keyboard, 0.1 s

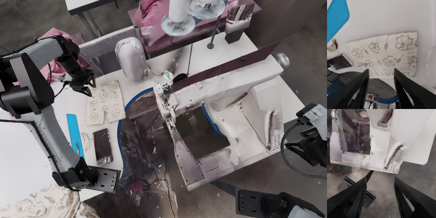R 358 461 63, -17 95 25, 85 2 53, 60. L -395 627 335, 7 97 -24, 9 23 97, 53. Camera 712, -6 94 34, 100 7 0

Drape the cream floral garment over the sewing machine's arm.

L> d3 f9 w20 i1 q2 j1
